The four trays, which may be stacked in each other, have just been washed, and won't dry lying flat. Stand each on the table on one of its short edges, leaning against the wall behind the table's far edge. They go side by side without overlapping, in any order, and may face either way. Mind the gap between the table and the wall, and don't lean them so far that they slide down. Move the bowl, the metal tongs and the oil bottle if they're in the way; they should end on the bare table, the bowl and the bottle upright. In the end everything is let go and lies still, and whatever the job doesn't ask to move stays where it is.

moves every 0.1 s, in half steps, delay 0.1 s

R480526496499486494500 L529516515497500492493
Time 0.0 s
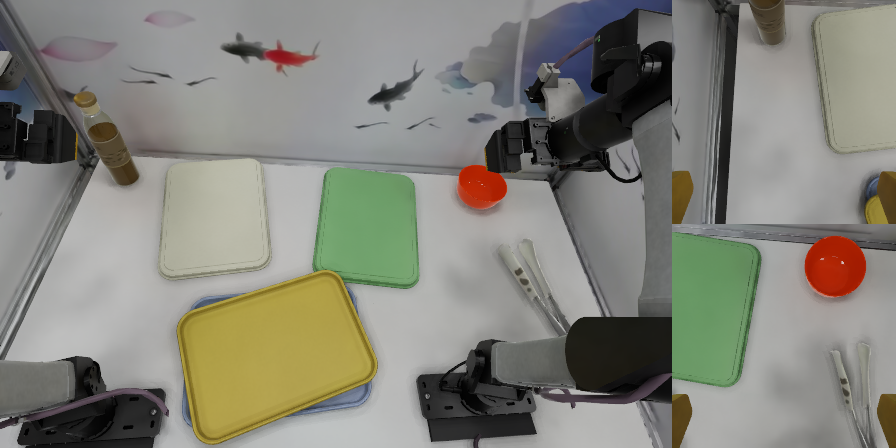C555 R585601358496589546599499510094 L411599347496587549600501506094

R463550490497470488500 L555534529494500481493
R435582484494448475500 L590556551489500469485
R420594478497434468500 L611570563488496459489
R412606474497424464494 L626576566486494453483
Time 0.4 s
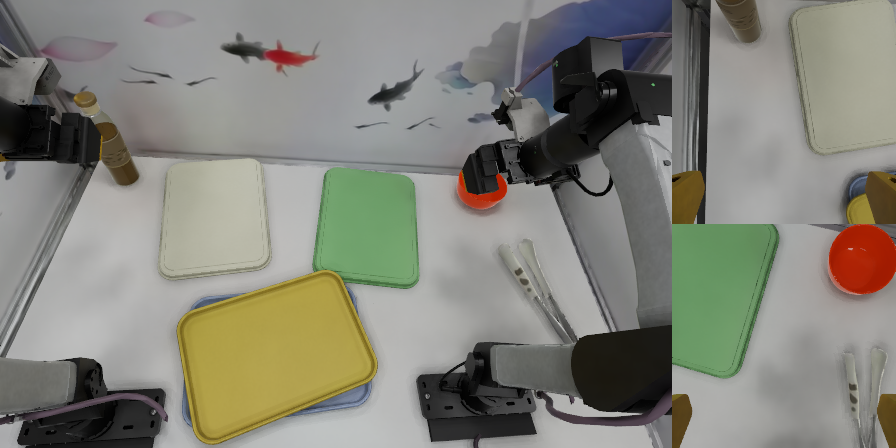C555 R577613357494591541596494527094 L420605352504589545600494503080

R416612472496422461494 L633576565485492448488
R418614474496422459494 L635574563483492446484
R418614476496422459500 L637574559479492446489
R418614478498422460500 L640576551477492444487
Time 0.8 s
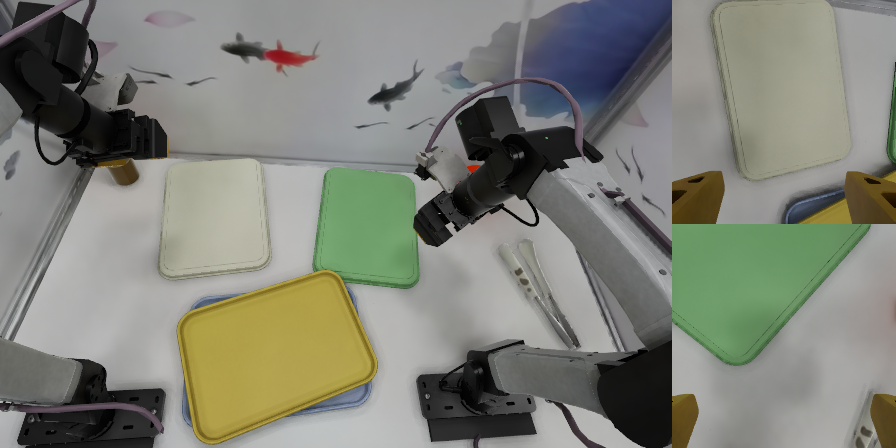C555 R560633352494594534573481566086 L441618364524588540596473503058

R420620478496420459500 L642578548477494442491
R424618479494424459495 L641580537475496441490
R428612479494426461495 L644582530471498441494
R445586485497440468500 L645584522470498439495
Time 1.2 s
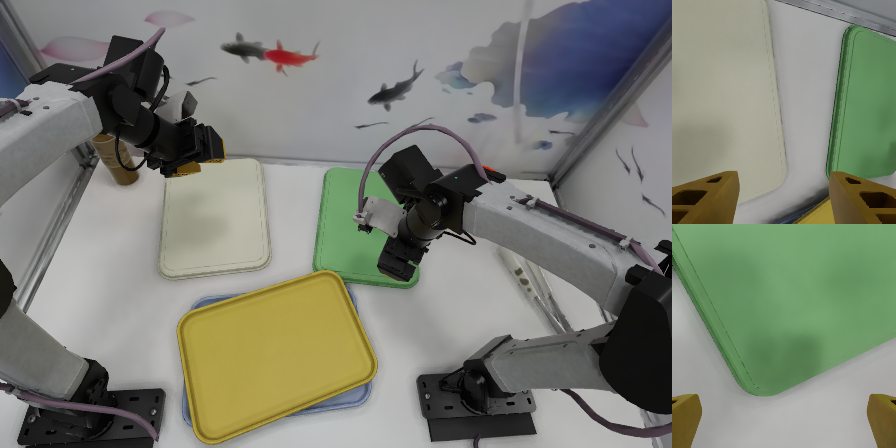C555 R547651349497596529540474588083 L460629374543583536588452505045

R461564488498452476500 L643586516468498439500
R480530498501472486500 L642588505466500438500
R492512501503484492500 L641590499464502438500
R498502502503492494500 L635588493461502440500
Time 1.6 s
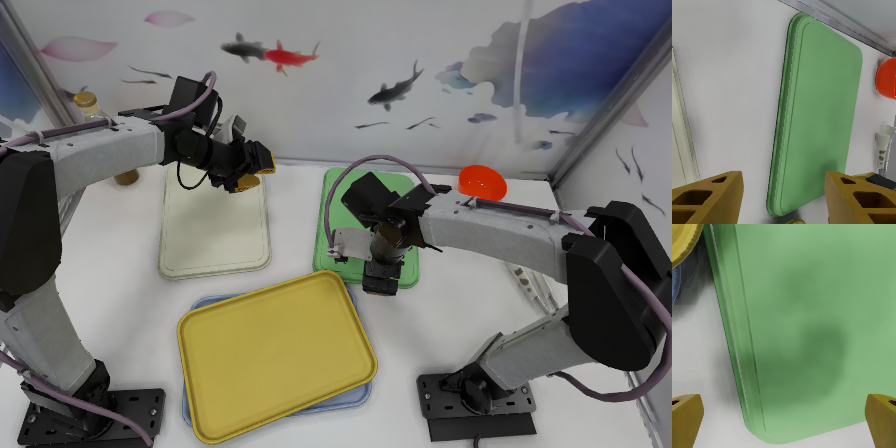C555 R539664347503597526511474596081 L486645382569566530567427508041

R496502502502494496500 L628588490459504442500
R496502502502494498500 L602574486460504452500
R496502502502494498500 L576560481461504464500
L542534482470502477500
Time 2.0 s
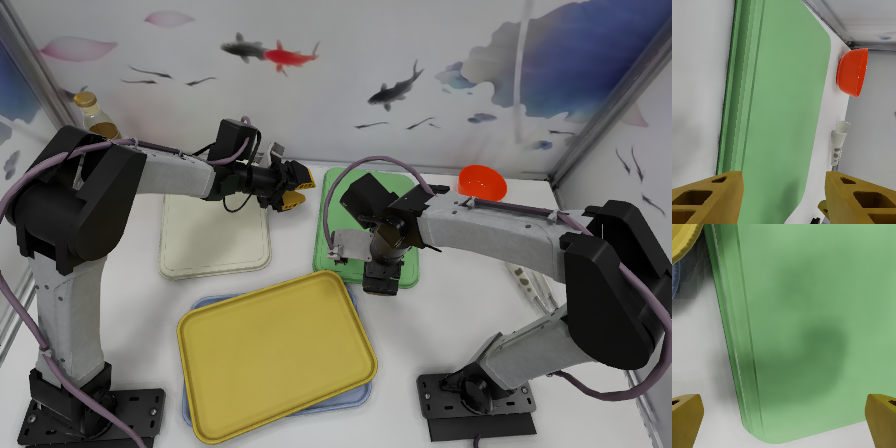C555 R539664347504596526509473596081 L505659384585547523545412515041

L519512486479502486500
L509500489487502493500
L505500490490504495500
L505500492494504495500
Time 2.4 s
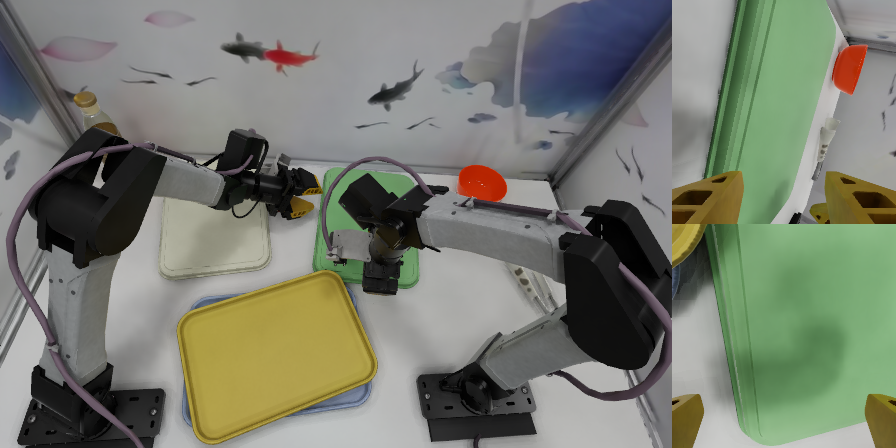C555 R539664347504596527507473596081 L509661383587544520540411523041

L505500492496504496500
L505500494
L502502496
hold
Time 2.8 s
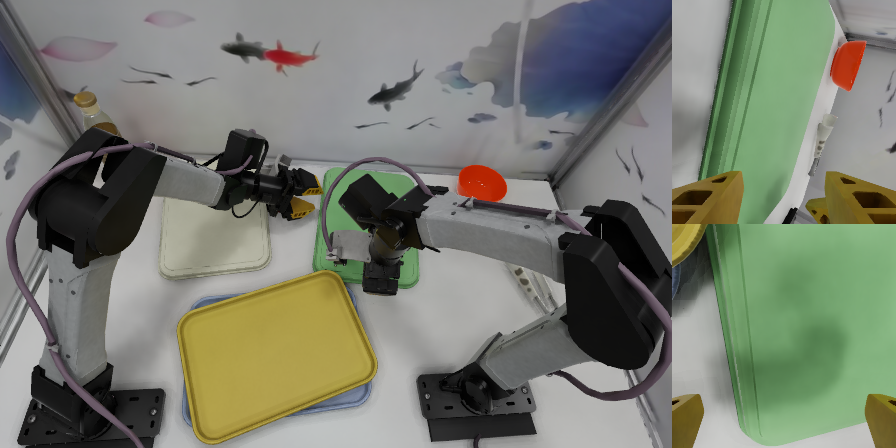C555 R539664347504596527507473596081 L509661382588543518539411524041

hold
hold
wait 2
R500518500
R500538502
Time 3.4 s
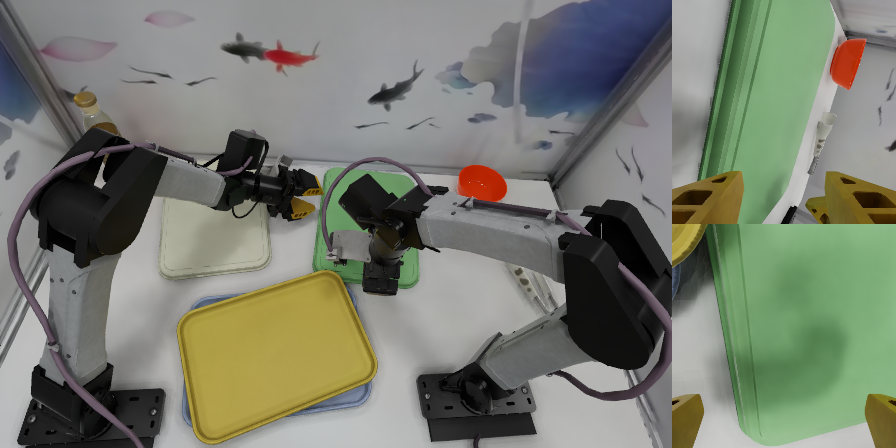C555 R539664347503596528507472596081 L509661382589543518538411524041

R504544498
R507542495
R504532498
R502528500
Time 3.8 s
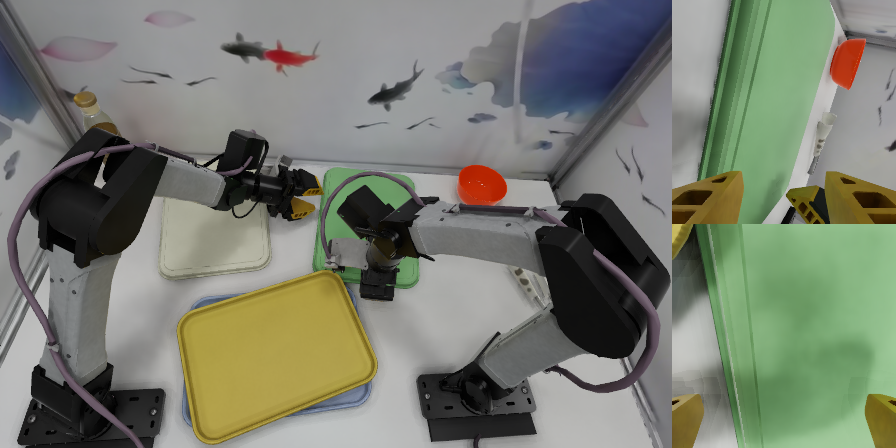C555 R539671347503596528507472596081 L509661382589543518538411524041

R502516500
R502506498
R503508506
R505508515
R508508523
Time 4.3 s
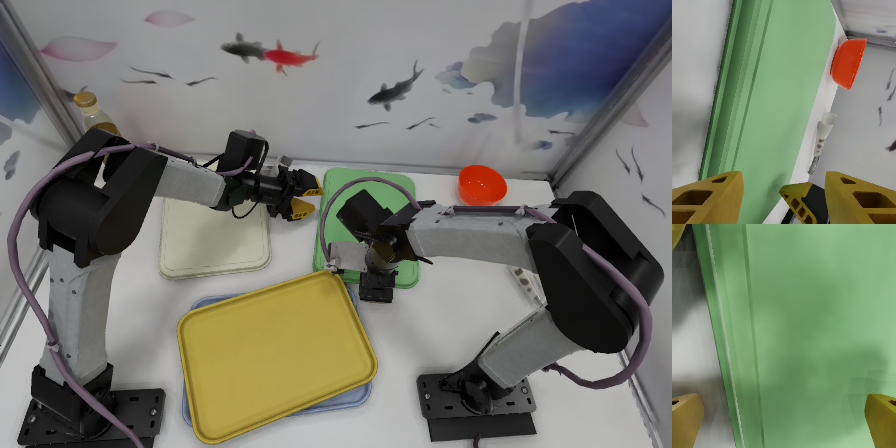C555 R539673347503596528506472596081 L509661382589543518538411524041

R509508529498498500500
R513508535
R517508534498498498500
R521508532
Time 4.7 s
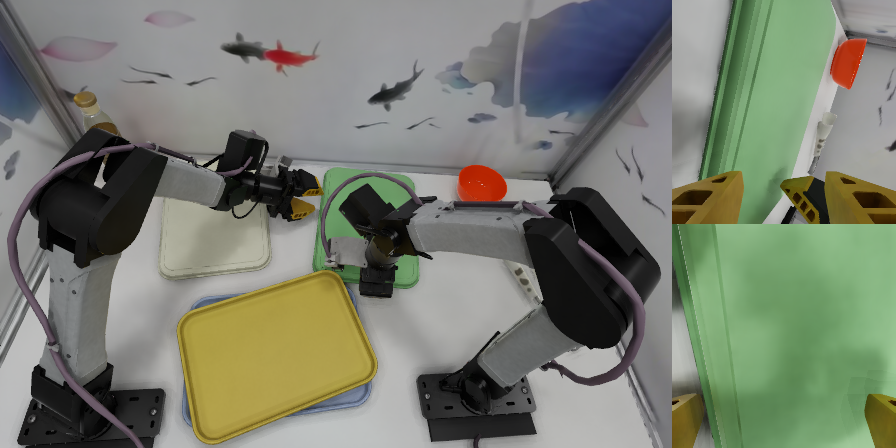C555 R538673350501596528505472596081 L509661382589543518538411524041

R523508534498498496500
R525508536499498494500
R527510537499496494500
R527510535499496494500
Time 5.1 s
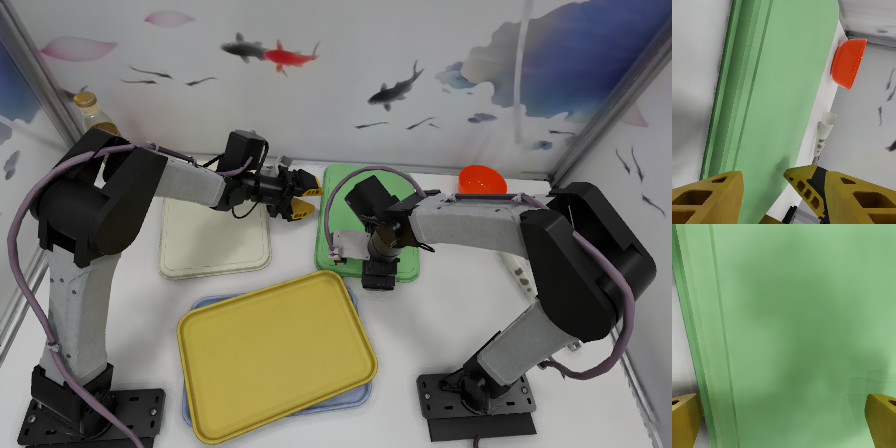C555 R539673354499596527503473596081 L509661382589543518538411524041

R527510535501496494500
R529510535499496492500
R529510535499498492500
R529510535499498492500
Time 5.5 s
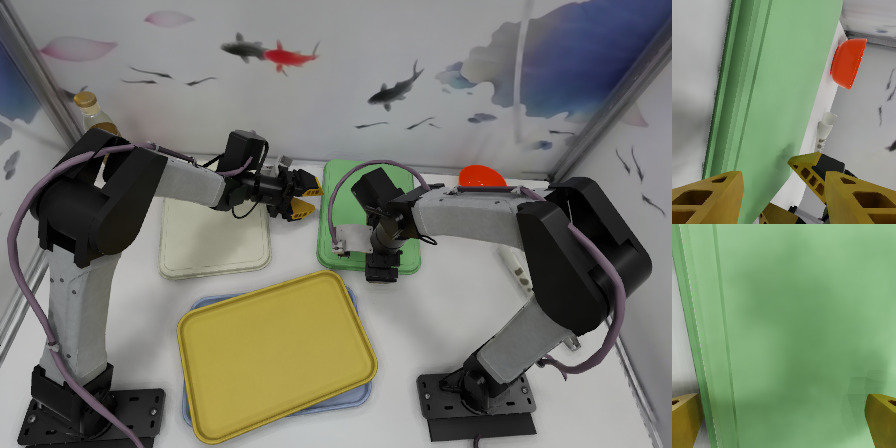C555 R540673358498596527499473596081 L509661382589543518538411524041

R529510535499498494500
R525512532499500494500
R523512532499502494500
R519512530499502494500
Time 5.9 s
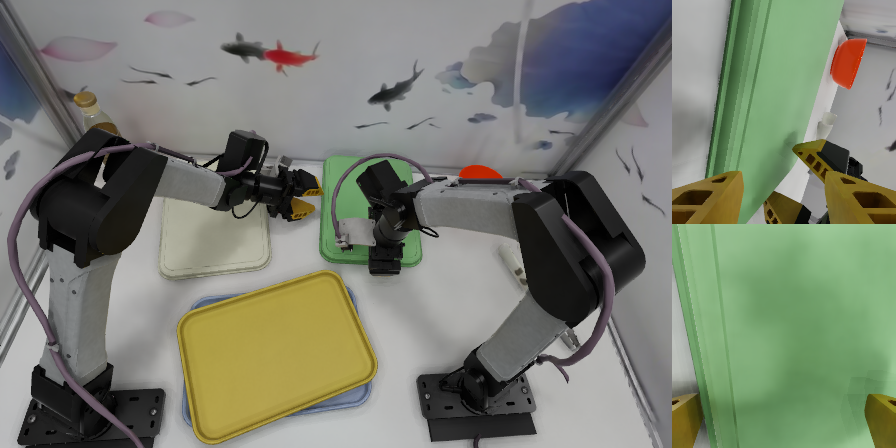C555 R541673362497596527497473596081 L509661382589543518538411524041

R519512532499504494500
R521512532501504494500
R521512532503506494500
R521510532505506492500
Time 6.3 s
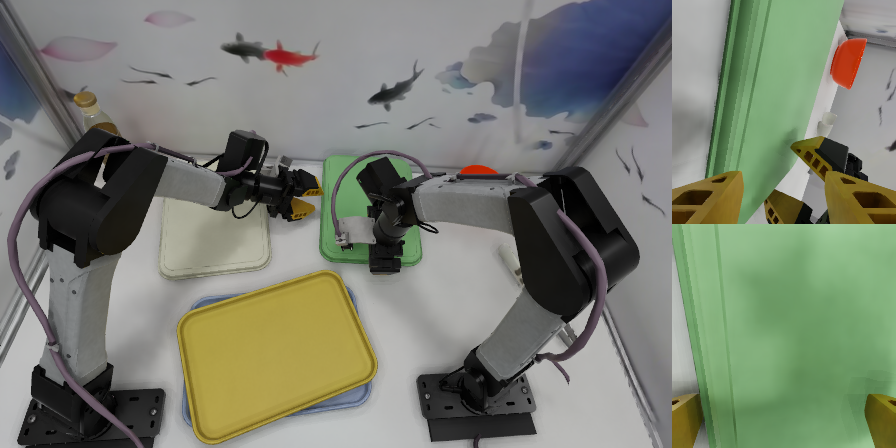C555 R541674362496597524495475597081 L509661382589543518538411524041

R521510532505508492500
R521510530505508492500
R521510530507508493500
R521510532507508493500
R521510530507508493500
R521510530507508493500
R521510530507508493500
R521510530505508492500
R523510530507508493500
R521510530507508493500
R521510530507508493500
R521510530507508493500
R521510530507508493500
R521510530505508492500
R521508530505508492500
R521504530507508493500
R519502530507510493500
R519500530507510493500
R517496530507510493500
R517494530507510493500
R517490530507510493500
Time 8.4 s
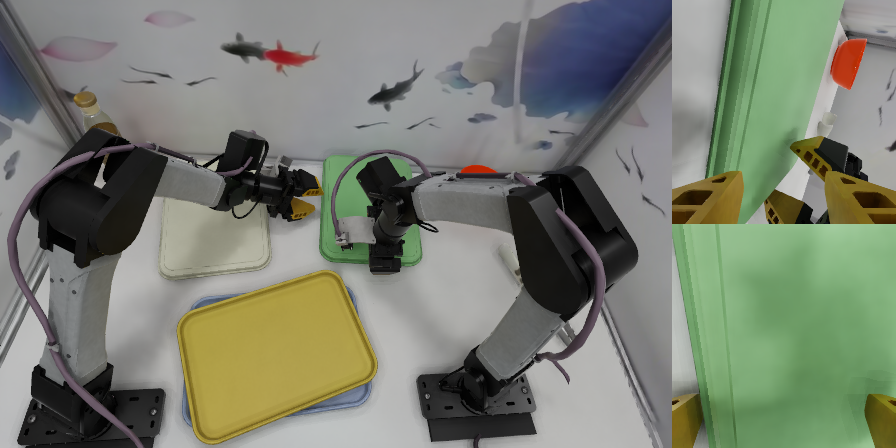C555 R541674362497597524495476597081 L509661382589543518538411524041

R515488530507512495500
R515484530509512495500
R513482527509512495500
R510480527508512497500
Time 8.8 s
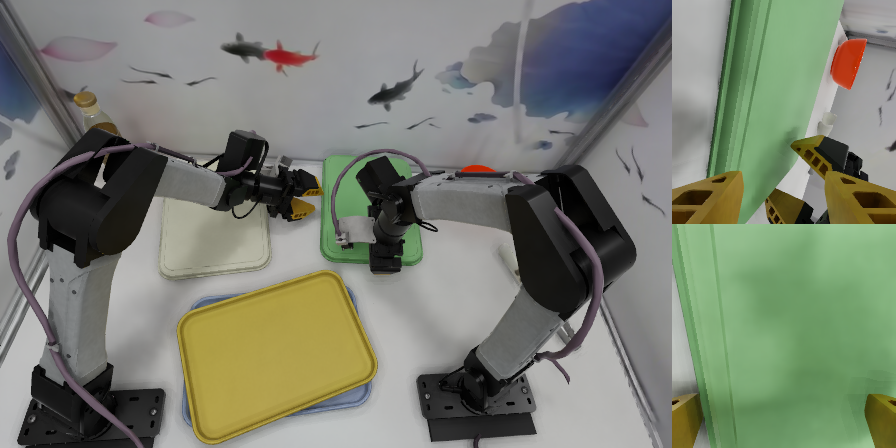C555 R542674362499597524496476597081 L509661382589543518538411524040

R506478525506510499500
R502474524506510501500
R500472524506508503500
R498470524508508503500
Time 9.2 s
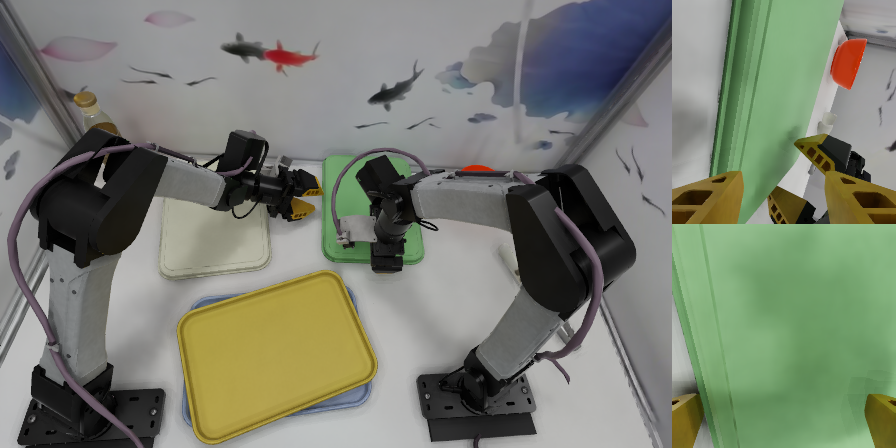C555 R543673363501597524497476597081 L509661382589543518538411524040

R498468524510508503500
R498466524510508503500
R498462524512506503500
R498460526512506503500
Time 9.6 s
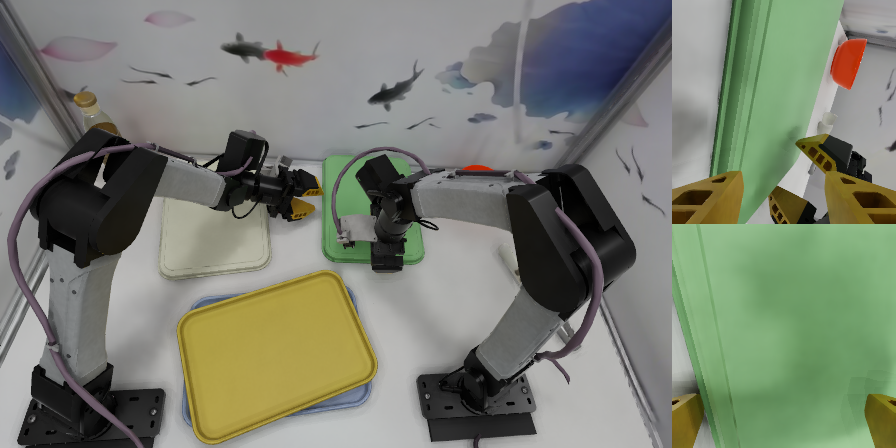C555 R543673363502597524497476597081 L509661382589543518538411524040

R498456526514506505500
R498454526514506505500
R498450526516506505500
R496448526516506505500
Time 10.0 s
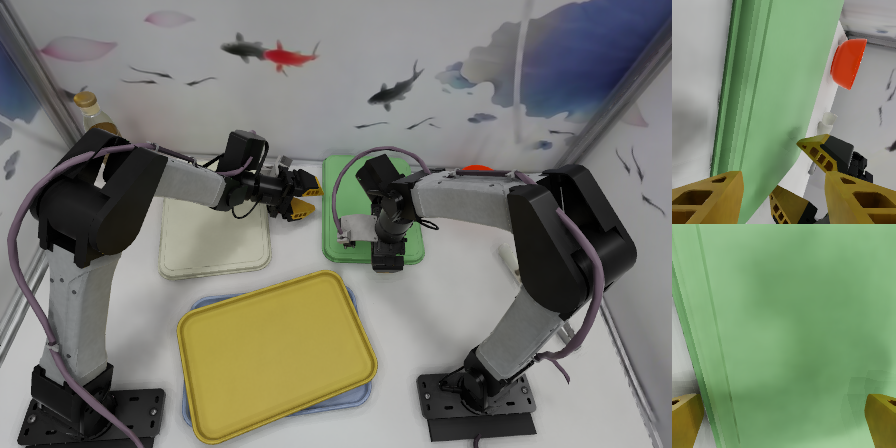C555 R544672363503597524497476597081 L509661382589543518538411524040

R496448526516506505500
R496448526516506505500
R494450524516506505500
R494452522514506505500
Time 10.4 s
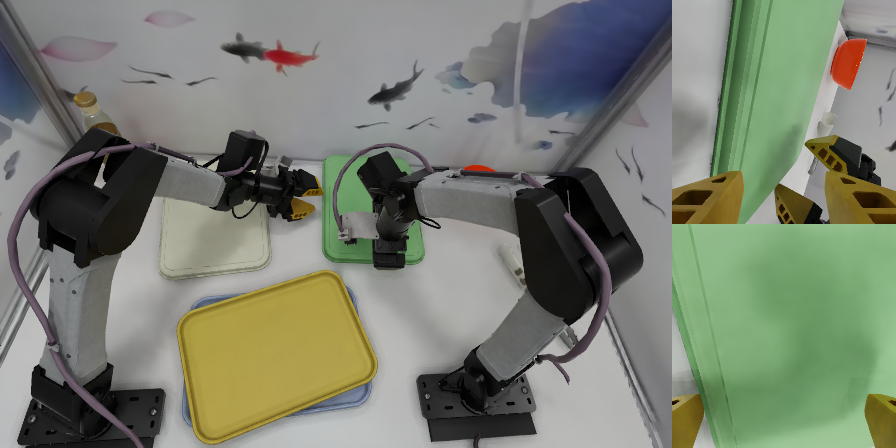C555 R544670364503596527498473596081 L509661382589543518538411524040

R492452519513504507500
R490452519513504507500
R490450519513504507500
R490452517513504507500
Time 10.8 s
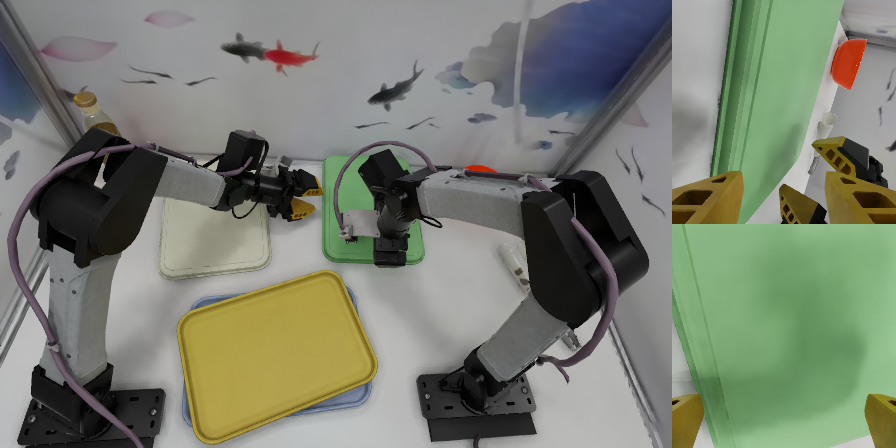C555 R544668364504596529498471596081 L509661382589543518538411524040

R490452517513504507500
R490452517513504507500
R492452517511504507500
R493454515511504507500
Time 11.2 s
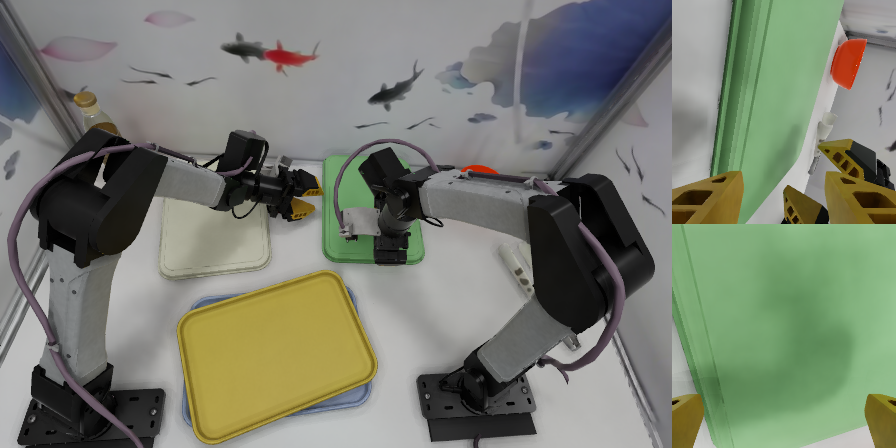C555 R544667364503595531498469595081 L509661382589543518538411524040

R490452517511504507500
R490450517513504507500
R490450517513504507500
R490450517513504507500
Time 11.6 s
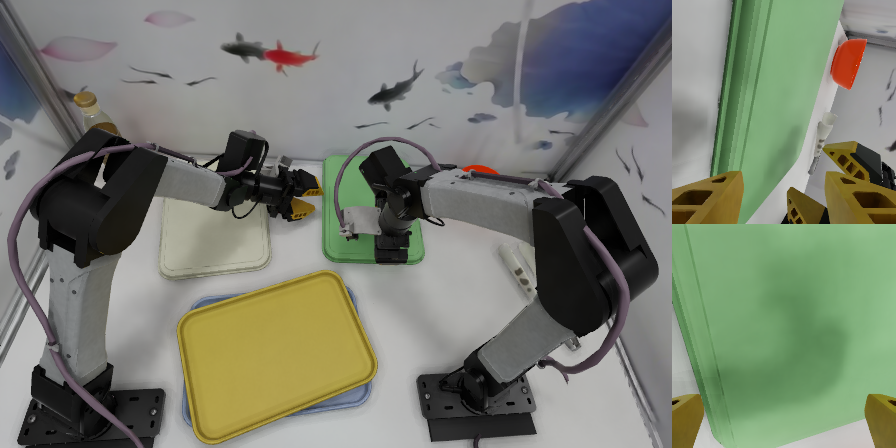C555 R544665364504595532498468595081 L509661382589543518538411524040

R492452517513504507500
R490452517513504507500
R490450517513504507500
R491450515513504507500
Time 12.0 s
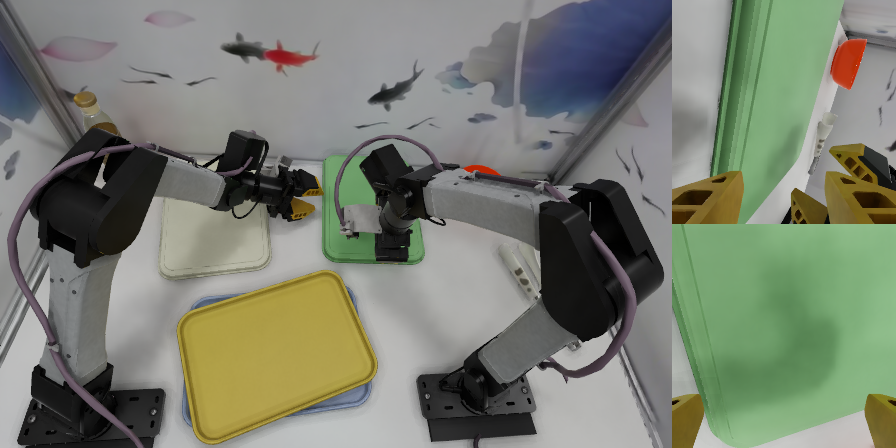C555 R544663365504594534498466594081 L509661382589543518538411524040

R492450517513504507500
R492450517513504507500
R493450515511504507500
R493454515511504507500
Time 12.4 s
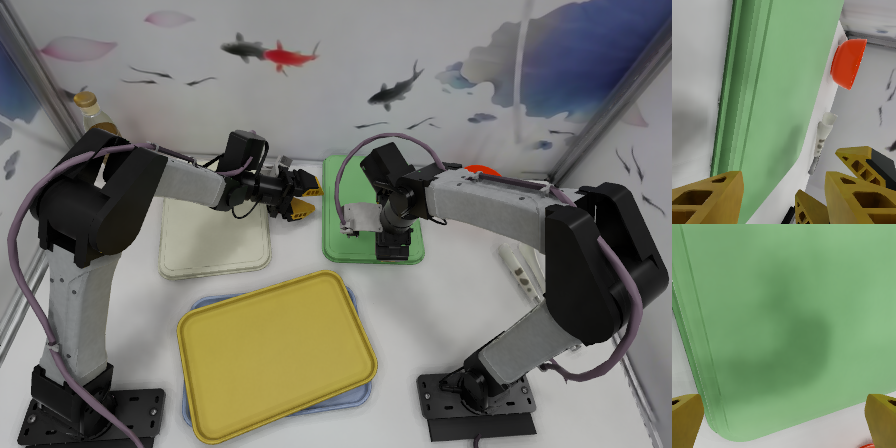C555 R544662365504593535498465594081 L509661382589543518538411524040

R491456515511504507500
R491460515511504507500
R491460515509504507500
R493462515509504507500
